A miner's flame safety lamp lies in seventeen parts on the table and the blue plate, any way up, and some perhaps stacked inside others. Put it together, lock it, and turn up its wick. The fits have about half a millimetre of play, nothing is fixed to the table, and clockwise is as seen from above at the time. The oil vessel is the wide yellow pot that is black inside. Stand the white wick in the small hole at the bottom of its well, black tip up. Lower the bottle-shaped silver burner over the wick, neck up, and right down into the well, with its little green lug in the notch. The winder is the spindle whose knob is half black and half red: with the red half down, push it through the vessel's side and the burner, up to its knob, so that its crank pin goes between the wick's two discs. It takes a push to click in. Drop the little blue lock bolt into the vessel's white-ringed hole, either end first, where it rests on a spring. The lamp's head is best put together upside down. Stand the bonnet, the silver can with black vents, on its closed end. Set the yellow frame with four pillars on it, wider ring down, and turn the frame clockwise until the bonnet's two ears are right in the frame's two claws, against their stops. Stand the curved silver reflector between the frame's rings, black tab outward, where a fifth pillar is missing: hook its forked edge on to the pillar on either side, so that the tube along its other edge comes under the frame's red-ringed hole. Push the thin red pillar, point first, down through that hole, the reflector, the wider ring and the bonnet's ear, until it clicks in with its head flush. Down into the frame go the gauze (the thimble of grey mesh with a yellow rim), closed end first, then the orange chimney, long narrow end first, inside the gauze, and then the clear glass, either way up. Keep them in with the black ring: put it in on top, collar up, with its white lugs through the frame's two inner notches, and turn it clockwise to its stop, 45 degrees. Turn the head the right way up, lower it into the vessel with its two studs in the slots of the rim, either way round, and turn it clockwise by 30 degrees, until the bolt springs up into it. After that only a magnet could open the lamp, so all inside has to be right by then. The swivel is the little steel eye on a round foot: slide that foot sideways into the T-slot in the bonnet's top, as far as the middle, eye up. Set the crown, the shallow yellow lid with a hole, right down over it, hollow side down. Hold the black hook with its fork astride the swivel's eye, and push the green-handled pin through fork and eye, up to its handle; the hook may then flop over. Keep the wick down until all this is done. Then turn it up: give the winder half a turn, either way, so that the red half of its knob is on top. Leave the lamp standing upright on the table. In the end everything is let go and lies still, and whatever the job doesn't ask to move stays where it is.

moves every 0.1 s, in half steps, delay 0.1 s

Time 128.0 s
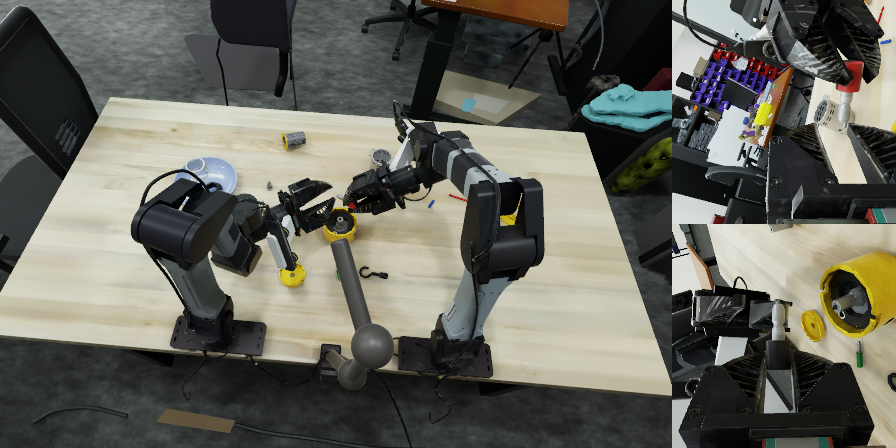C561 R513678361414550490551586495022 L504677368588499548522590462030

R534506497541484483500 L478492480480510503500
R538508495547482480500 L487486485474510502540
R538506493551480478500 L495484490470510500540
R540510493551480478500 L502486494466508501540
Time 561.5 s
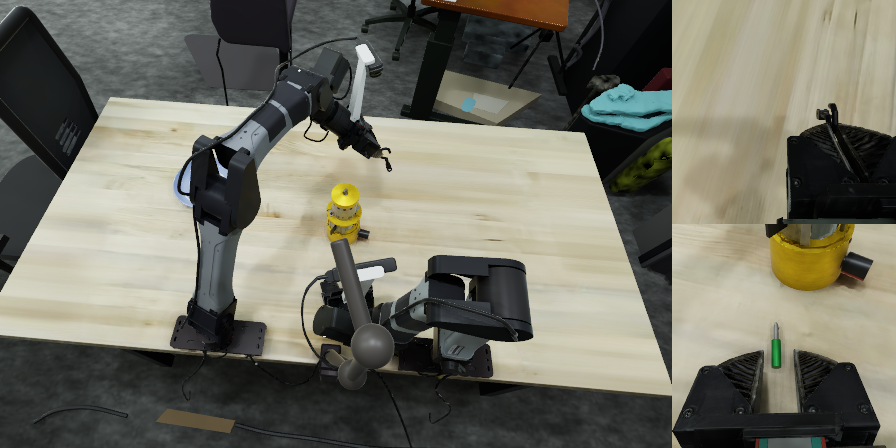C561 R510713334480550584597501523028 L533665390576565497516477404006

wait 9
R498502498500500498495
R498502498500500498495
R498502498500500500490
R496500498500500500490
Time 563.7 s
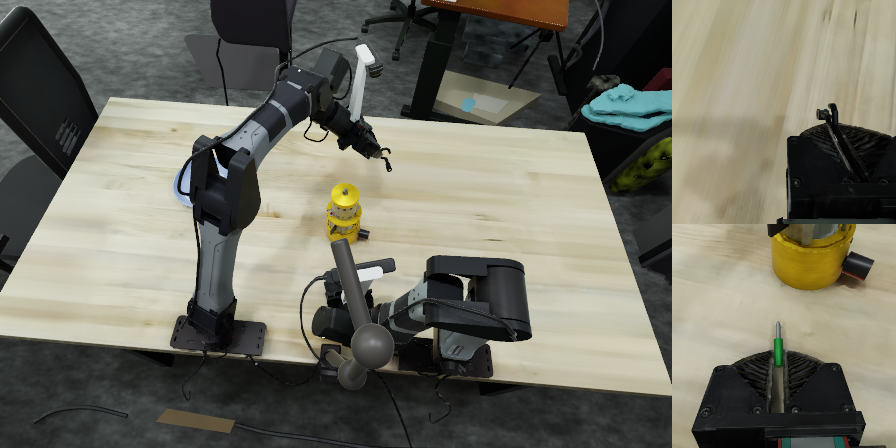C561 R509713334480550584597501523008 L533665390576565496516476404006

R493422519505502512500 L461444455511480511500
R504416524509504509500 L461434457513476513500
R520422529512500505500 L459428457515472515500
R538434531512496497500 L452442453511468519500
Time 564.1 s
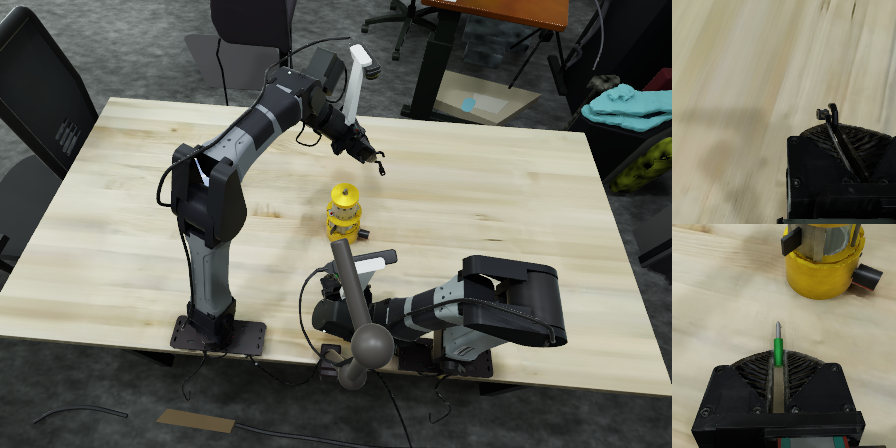C561 R507707334474552581596507526008 L528659383572569503523479405006

R548446530512494493500 L451464460507468520500
R550448528511490489500 L447462462508466521500
R546442529511488487500 L443460460508462523500
R536444527511488491500 L447464466510466521500
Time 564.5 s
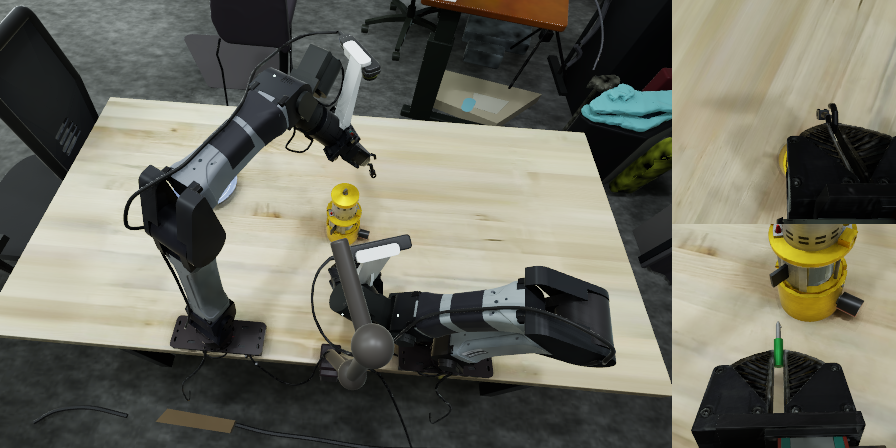C561 R511698337469551580595508531008 L522653374565575513536485408006

R530416532516484495500 L443440464515460519500
R531392536518480497500 L435422461517456519500
R531376538518478499500 L444462470514458523500
R523372534520474501500 L459498491512462521500
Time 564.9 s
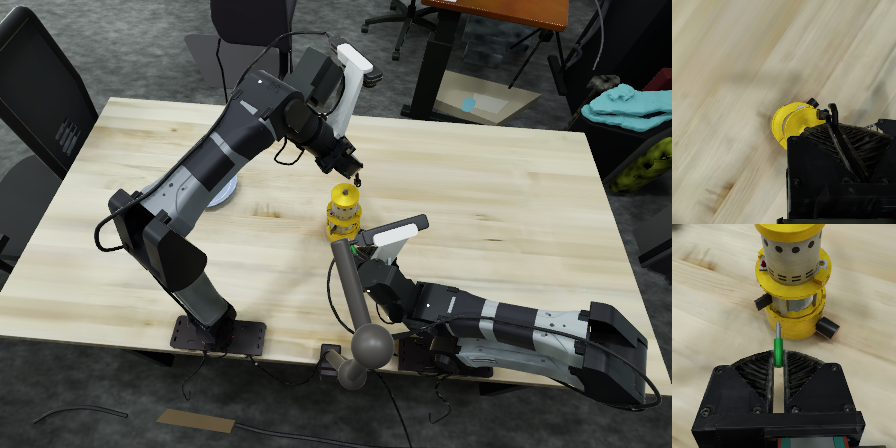C561 R517687341464550579592507538008 L515647364552582522549492414006

R522392526518472495500 L471514508509470515500
R520408521516472493500 L475518512505478512500
R509426513516478495500 L481502515507484508500
R507438516512478493500 L487490513508490503500
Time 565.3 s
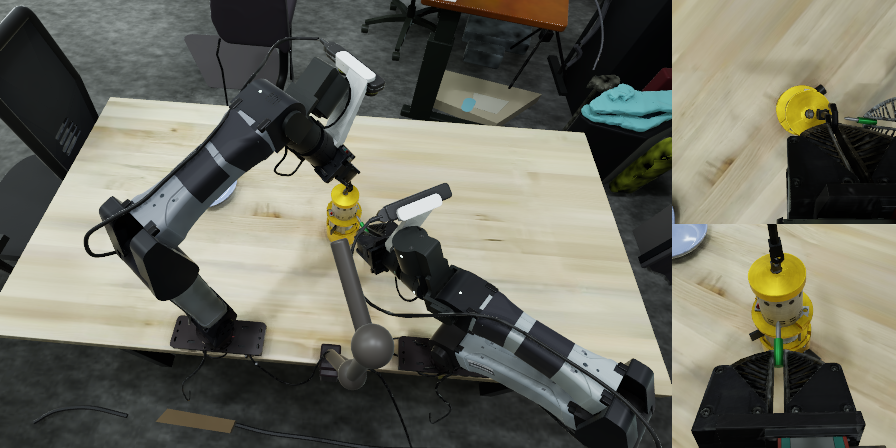C561 R522673345455546577588506548008 L512649362544585528558496419006

R514450521505480490500 L491490511508492501500
R518452529505480492500 L493490509508492501500
R512456527506478494500 L492490507506494502500
R497468518508482495500 L494490504506496500500
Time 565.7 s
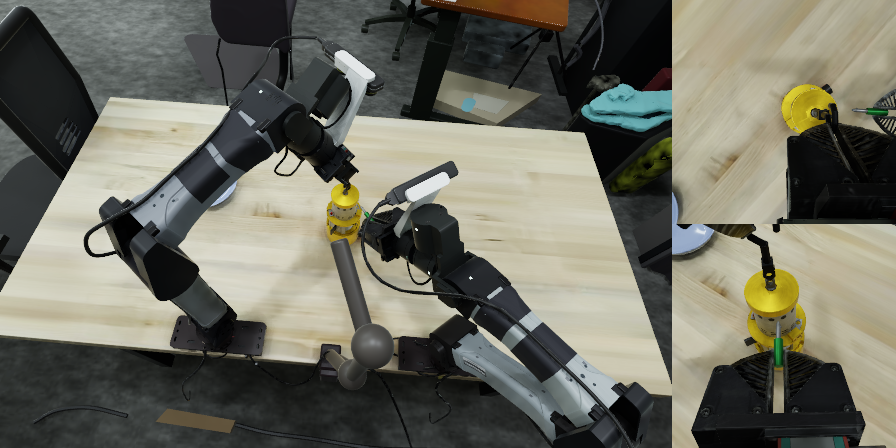C561 R524669349451550571584504555008 L511649363542586530560499420006

R487472513510486497500 L496490504
R489476515512492497500 L500494502
R494472521512498499500 L500498500
R494472523512502499500
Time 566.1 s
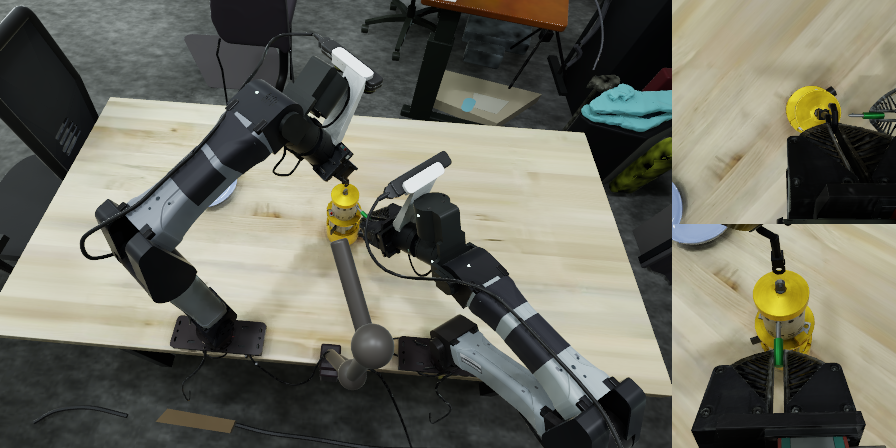C561 R522670350445552566578505562008 L510647364542585533562500421006

R496470522512504499500
R499470520514504499500
R505468520514506499500
R509468517514506499500
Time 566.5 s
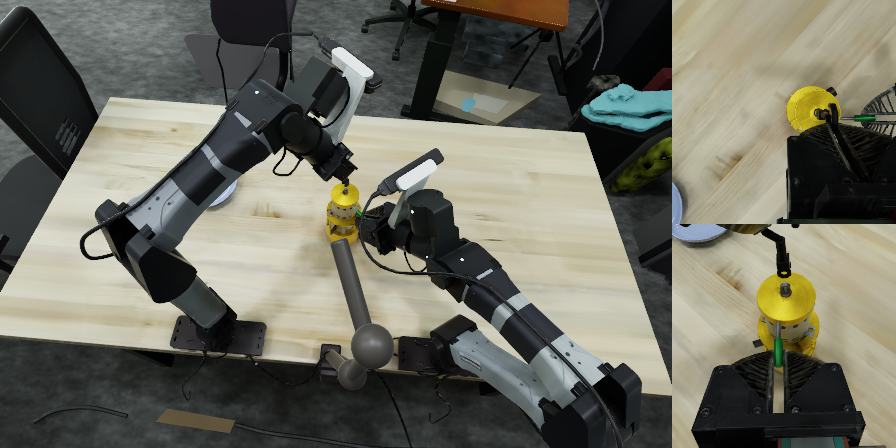C561 R520671351444553564577505563008 L510647364542585533562500421006

R509468517514506499500
R509468517514506499500
R509468517512506499500
R509472515512506499500
R509478511510506499500
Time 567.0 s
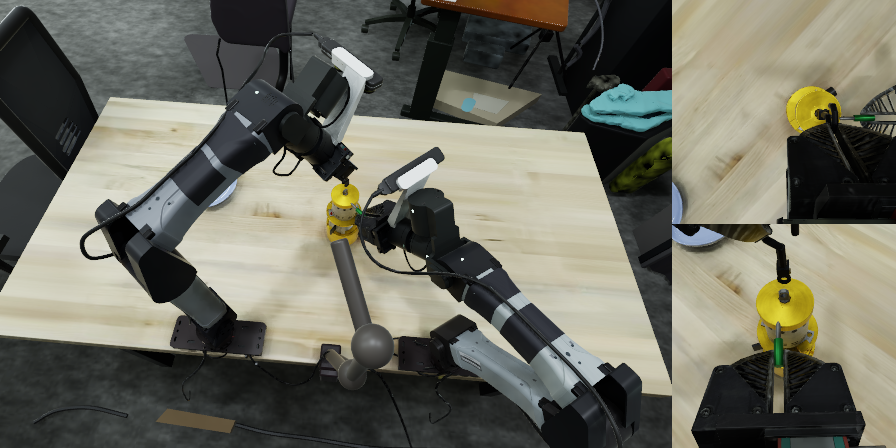C561 R520669352444551566578504563008 L510647364542585533562500421006

R508494505
R506498502
hold
hold
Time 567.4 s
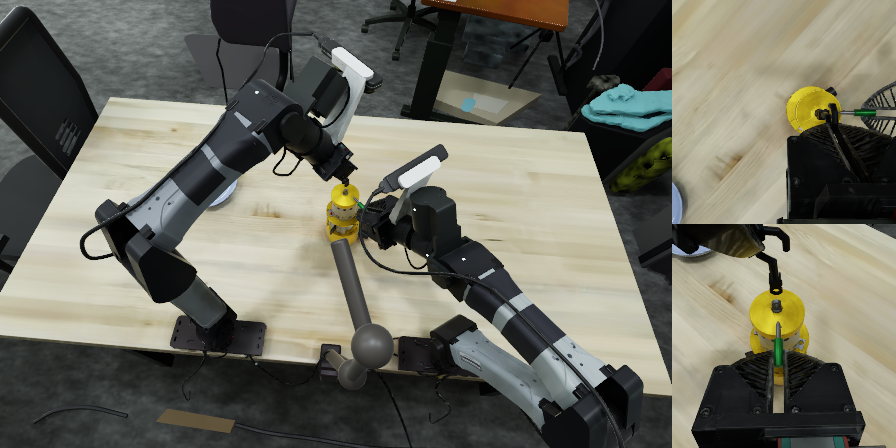C561 R521667353446549569579501561008 L510647364542585533562500421006

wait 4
L502508500498500502500
L502514502496500502500
L504520504494500504500
L504520500494500504500
L504518496494502506500
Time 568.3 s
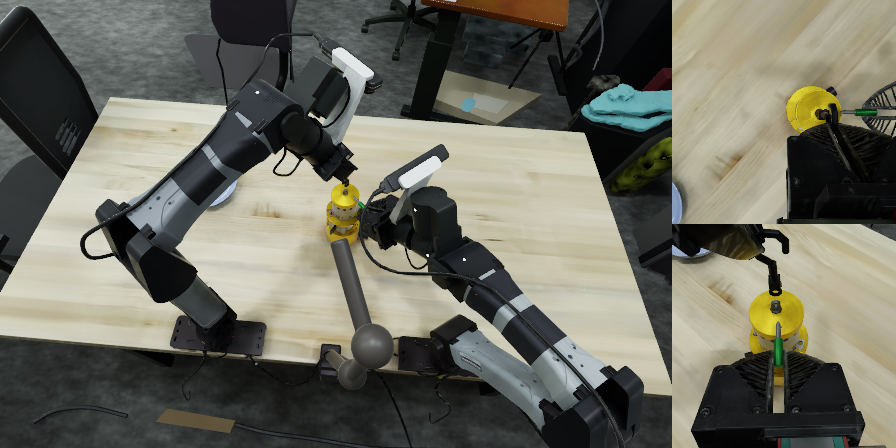C561 R521667353446549569579501561009 L510648364541585533562500421006

L502514496494502504500
L502512496496500504500
L500510498
L500510498
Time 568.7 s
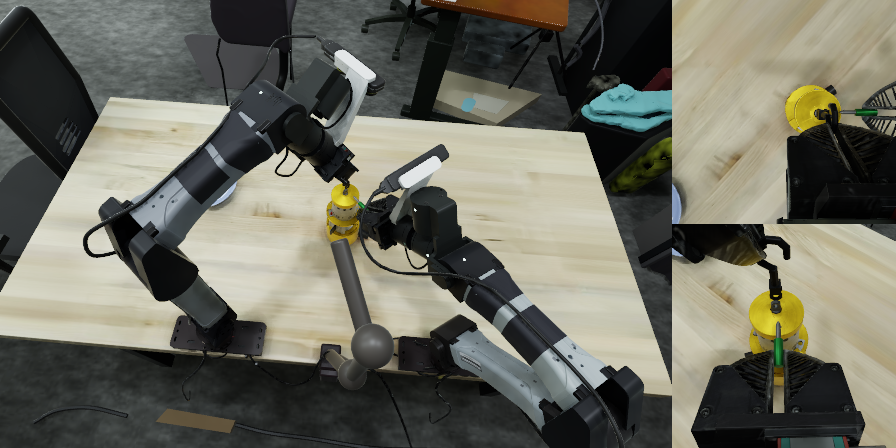C561 R521667353446549569579501561009 L511649363541586532561500421006

L500510498
L500510498
L500510498
L500508500
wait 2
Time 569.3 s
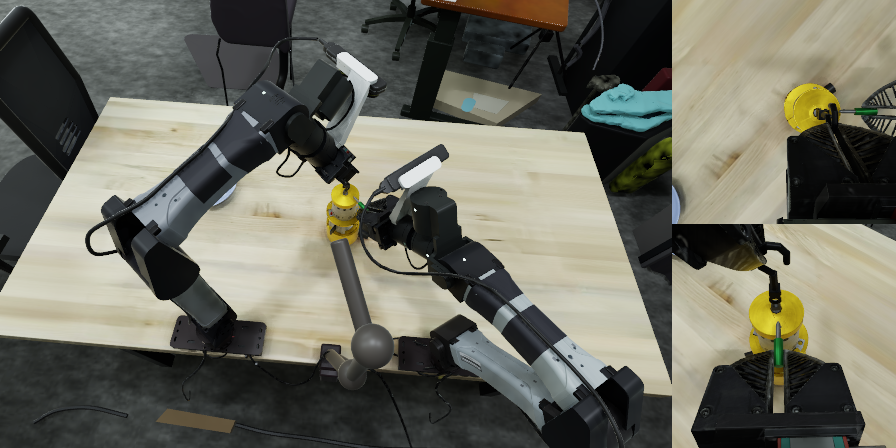C561 R521667353446549569579501561009 L511650363540586531561500421006

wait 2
L500500500500502500500
hold
L500504502498502502500
L502510504
L504512506498502502500
L504512506498502502500
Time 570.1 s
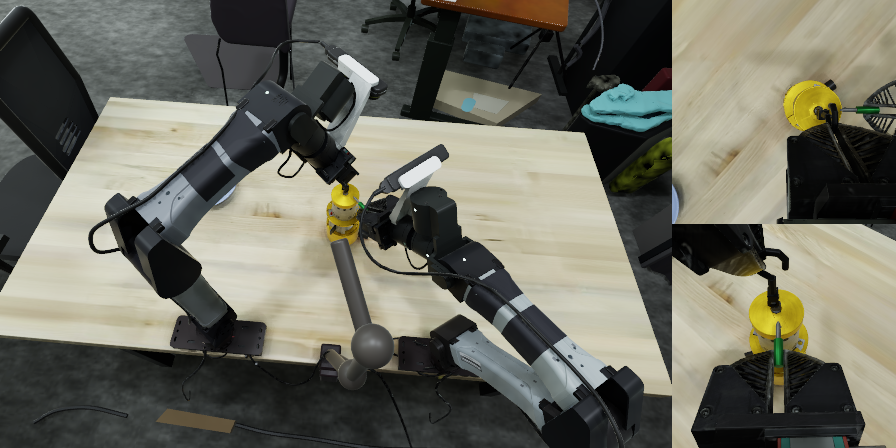C561 R521667353446549569579501561009 L511651363538588529561499421006

L506514506498502502500
L507514508498502502500
L504510506
L504504504
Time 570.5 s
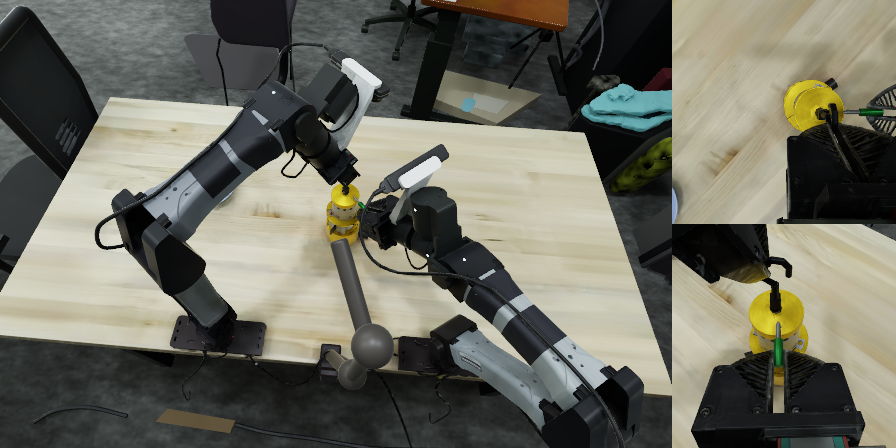C561 R521667353446549569579501561009 L511654364537589528561499421006

L500492500
L498484500504502496500
L500484500
L500486500
L498486500
L498486500
L498486500
L498486500
L498486500
L498486500
L500488498
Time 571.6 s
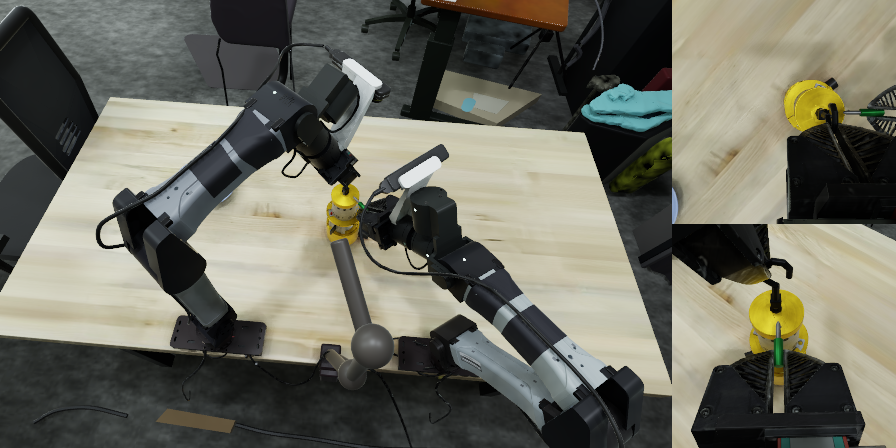C561 R521667353446549569579501561009 L511654364537589528561499421006

L502490498
L502496500
hold
hold
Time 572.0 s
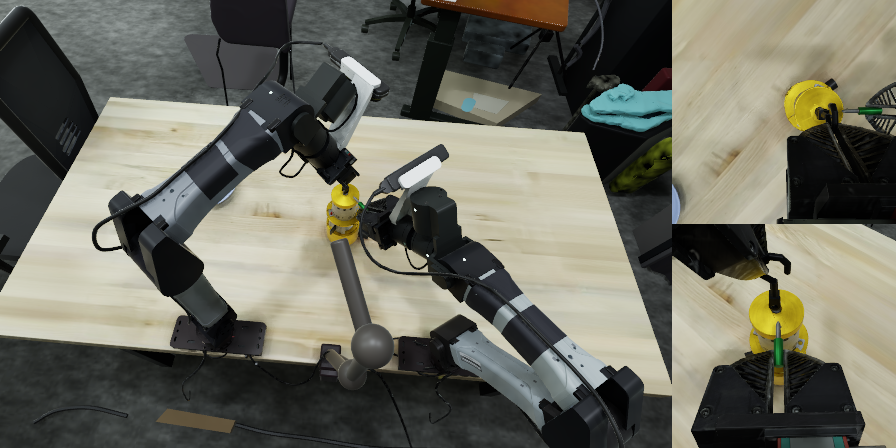C561 R521667353446549569579501561009 L511653363538588529561500420006

L504506502498500502500
L506514504496500502500
L506518506496500504500
L507524508494500504500
L507528510492500507500
L509534509492500507500
L509528507492500507500
L506522506494500504500
L502506502498500502500
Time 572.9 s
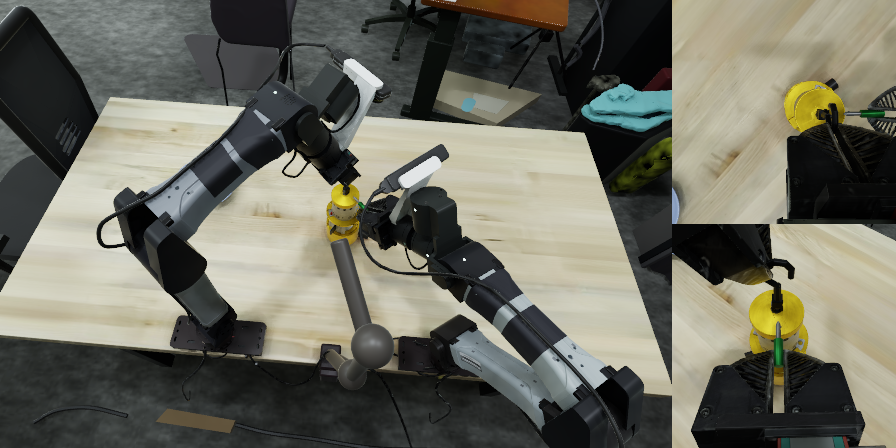C561 R521667353446549569579501561009 L511654364537589528560500420006

L500494498502500498500
L500494500
L498496500
hold
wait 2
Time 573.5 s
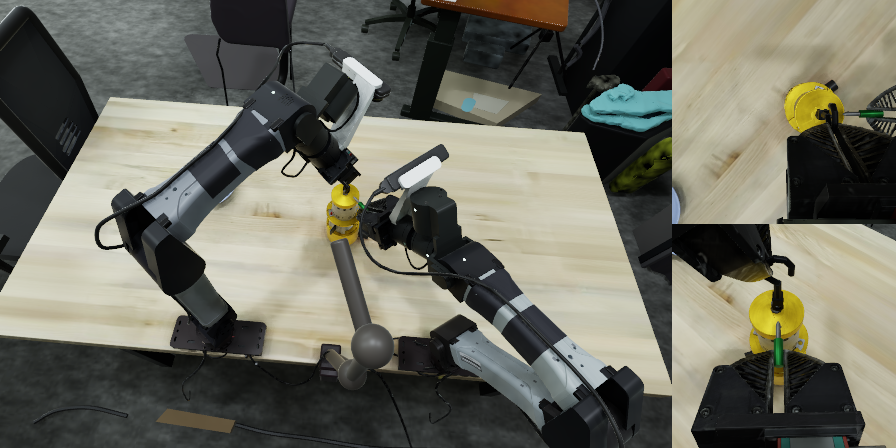C561 R521667353446549569579501561009 L511653364538588528560500420006

hold
L498504496498500502500
L498504496
L498504496
L498504498
L496502498
L496502498
L498502498
L498502498
L496502498
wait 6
R496502502
R492504507
R491506509
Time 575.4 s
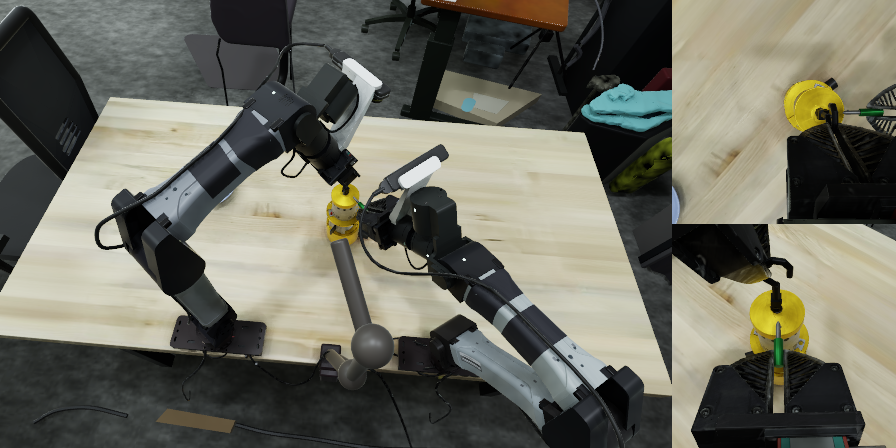C561 R521667353446549569579501561009 L511654364537589528560500420006

R491506513500498500500
R489508515
R491506515
R495504510
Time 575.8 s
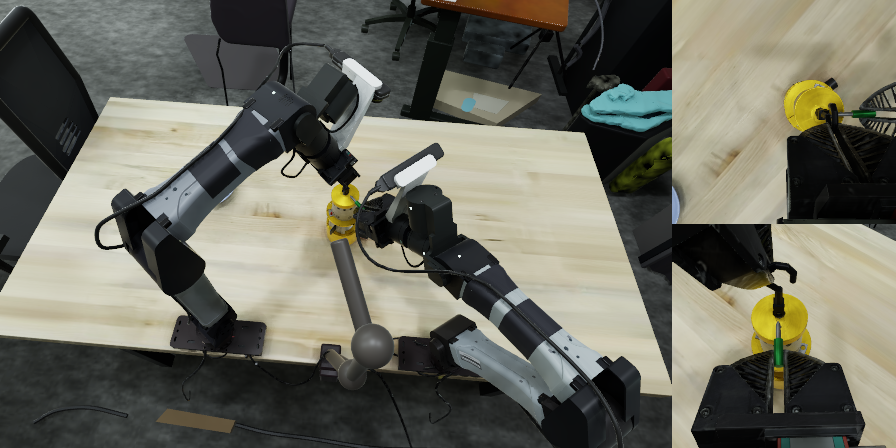C561 R519668355445549568578501562009 L511654364537589528560500420006

R498500506
R498498506
R498498504
R498496504
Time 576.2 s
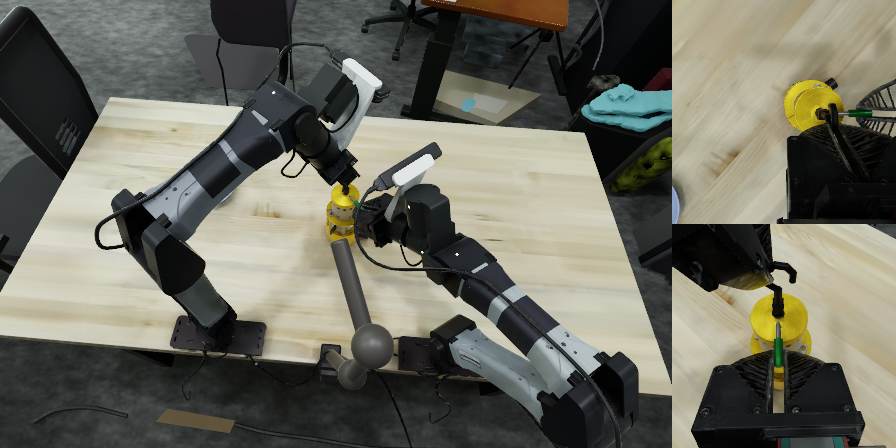C561 R519668355446549568578501562009 L511654364537589528560500420006

R498498504
R498498504
hold
R500496502
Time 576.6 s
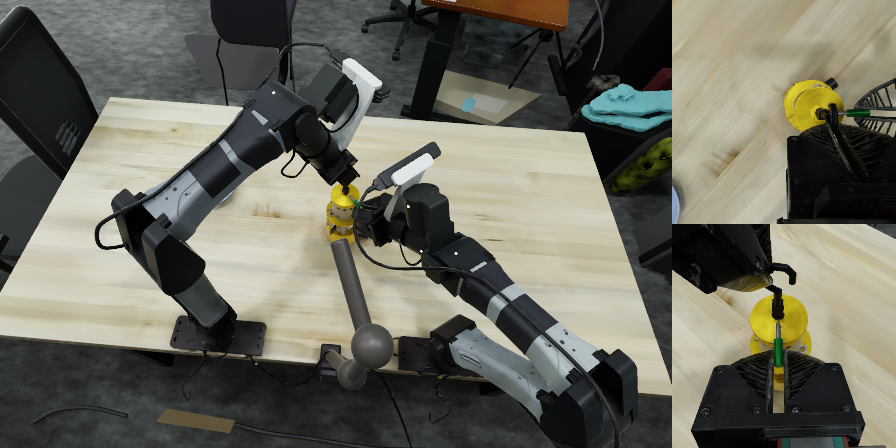C561 R518668356446549568578501562009 L511654364537589528560500420006

R500496502
R500496502
R500496500
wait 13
R500494500502500502500
R500492500
R500492500
R500496502
R500496502
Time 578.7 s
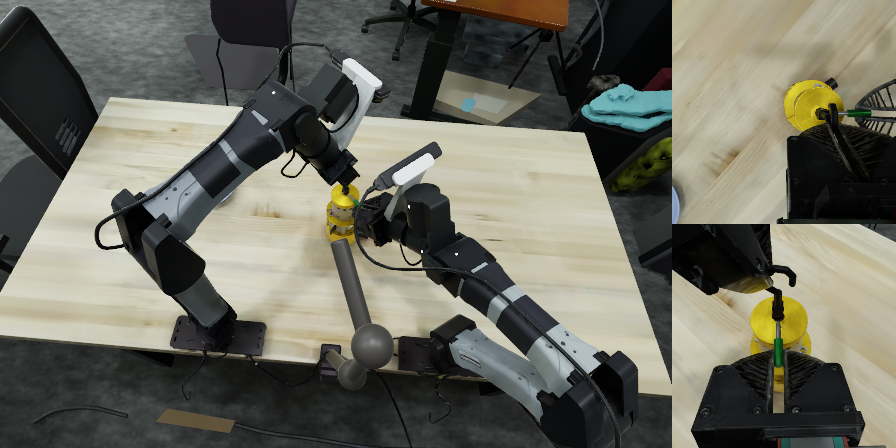C561 R518668356445548568578501562009 L511654364537589528560500420006

R500496502
R500496502
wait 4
R496502504
R495506508
R493510511
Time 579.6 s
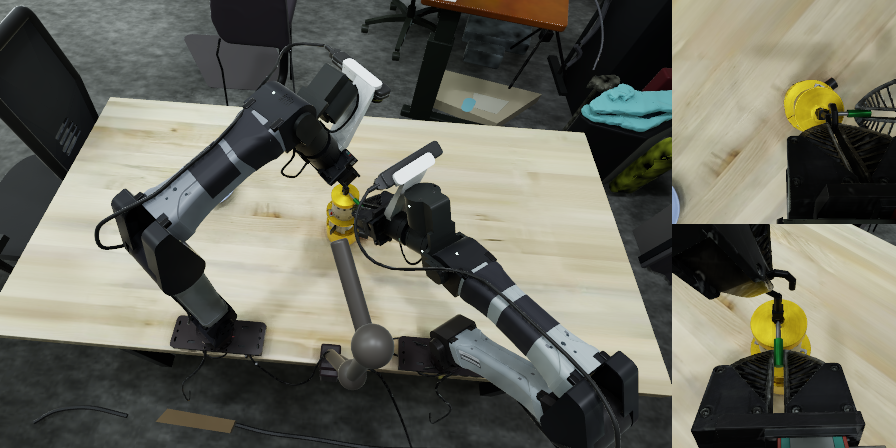C561 R518667356445547569578501562009 L511654364537589528560500420006

R493514509
R493512509498500500500
R493508511
R493506511 L504500498
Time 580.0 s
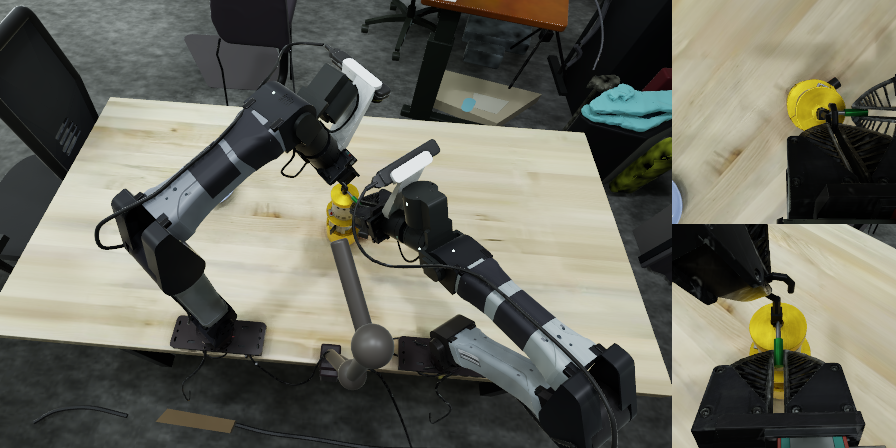C561 R517667357445547569578501562009 L510654364536589529561501421006

R493502509500500502500 L506500496
R495502508 L508500493
R496502506 L508500493
R496502504 L508500493
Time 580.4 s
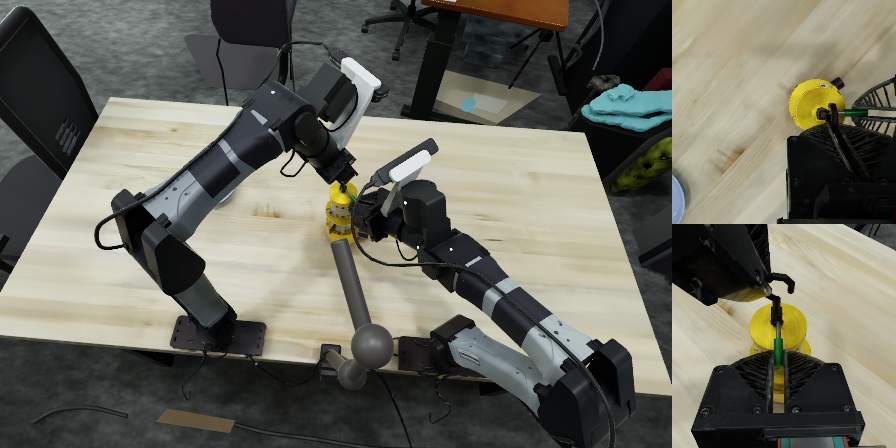C561 R517667358444546569578501562009 L510654365535589530562502421006

R496502504 L508500493
R496502504 L508500493
R496502504 L508500493
R498504504 L508500493
R498502504 L508500493
R498504504 L508500493
R498502504 L508500493
R498504504 L508500493
R498502504 L508500493
R498504504 L508500493
R500494502502500502500 L508500493
R502484498506500504500 L508500493
R502490496502500502500 L508500493
R502496494 L508500493
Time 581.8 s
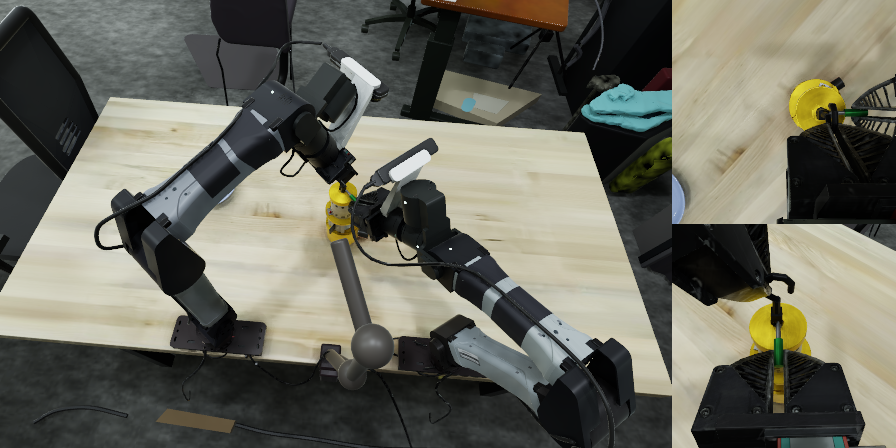C561 R517667358444546569578501562009 L510654365535589530562502421006

R502498496500500500500 L506500496
R502504494498500500500 L504500496
R503510492496500498500 L504500496
R501510492 L504500498
